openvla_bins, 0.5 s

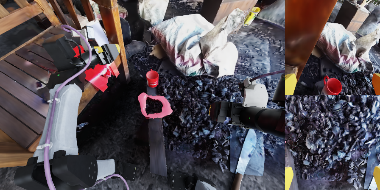R 305 60 377, 15 1 99, 98 13 -15, 93. L -137 -199 461, 61 -63 49, 73 21 -65, 89. Camera 700, -7 -47 -88

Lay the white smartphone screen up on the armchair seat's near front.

128 128 128 128 128 128 255 89 114 141 130 134 118 246
